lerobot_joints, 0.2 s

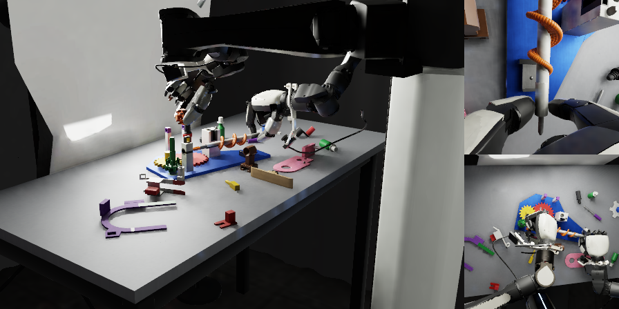R joints -45 -73 45 60 80 -115, 421 -116 64, 37 19 -91, 93 -13 35, 13, tips -14 -90 78, -13 -52 83, -23 -74 14, -41 -74 7, -58 -73 -5. L joints 13 -71 47 74 58 16, 457 139 160, 10 27 -96, 95 -32 1, 36, tips 12 -102 79, 13 -41 79, 18 -72 14, 35 -73 4, 53 -71 -3. Camera -527 1046 492, 64 -71 -31, -74 -67 0
{"right_j1.pos": -45.4, "right_j2.pos": -72.7, "right_j3.pos": 45.0, "right_j4.pos": 59.6, "right_j5.pos": 80.2, "right_j6.pos": -115.2, "right_grip.pos": 13, "right_thumb_x.pos": -13.7, "right_thumb_y.pos": -90.4, "right_thumb_z.pos": 77.7, "right_index_x.pos": -12.8, "right_index_y.pos": -51.6, "right_index_z.pos": 82.8, "right_middle_x.pos": -23.1, "right_middle_y.pos": -74.3, "right_middle_z.pos": 14.5, "right_ring_x.pos": -40.8, "right_ring_y.pos": -74.2, "right_ring_z.pos": 7.4, "right_little_x.pos": -58.0, "right_little_y.pos": -72.7, "right_little_z.pos": -4.9, "left_j1.pos": 13.4, "left_j2.pos": -70.5, "left_j3.pos": 47.4, "left_j4.pos": 73.9, "left_j5.pos": 57.5, "left_j6.pos": 15.9, "left_grip.pos": 39, "left_thumb_x.pos": 11.9, "left_thumb_y.pos": -102.4, "left_thumb_z.pos": 78.9, "left_index_x.pos": 12.6, "left_index_y.pos": -40.8, "left_index_z.pos": 78.9, "left_middle_x.pos": 18.3, "left_middle_y.pos": -72.4, "left_middle_z.pos": 14.1, "left_ring_x.pos": 35.2, "left_ring_y.pos": -72.8, "left_ring_z.pos": 4.2, "left_little_x.pos": 52.6, "left_little_y.pos": -71.4, "left_little_z.pos": -3.1}

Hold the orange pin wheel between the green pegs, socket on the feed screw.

{"right_j1.pos": -45.4, "right_j2.pos": -72.7, "right_j3.pos": 45.0, "right_j4.pos": 59.6, "right_j5.pos": 80.2, "right_j6.pos": -115.2, "right_grip.pos": 0, "right_thumb_x.pos": -13.7, "right_thumb_y.pos": -91.3, "right_thumb_z.pos": 77.9, "right_index_x.pos": -12.7, "right_index_y.pos": -50.7, "right_index_z.pos": 83.1, "right_middle_x.pos": -23.1, "right_middle_y.pos": -74.3, "right_middle_z.pos": 14.5, "right_ring_x.pos": -40.8, "right_ring_y.pos": -74.2, "right_ring_z.pos": 7.4, "right_little_x.pos": -58.0, "right_little_y.pos": -72.7, "right_little_z.pos": -4.9, "left_j1.pos": 14.3, "left_j2.pos": -74.0, "left_j3.pos": 51.1, "left_j4.pos": 75.5, "left_j5.pos": 61.4, "left_j6.pos": 12.5, "left_grip.pos": 0, "left_thumb_x.pos": 11.9, "left_thumb_y.pos": -102.5, "left_thumb_z.pos": 78.9, "left_index_x.pos": 12.6, "left_index_y.pos": -40.8, "left_index_z.pos": 78.9, "left_middle_x.pos": 18.3, "left_middle_y.pos": -72.4, "left_middle_z.pos": 14.1, "left_ring_x.pos": 35.2, "left_ring_y.pos": -72.8, "left_ring_z.pos": 4.2, "left_little_x.pos": 52.6, "left_little_y.pos": -71.4, "left_little_z.pos": -3.1}
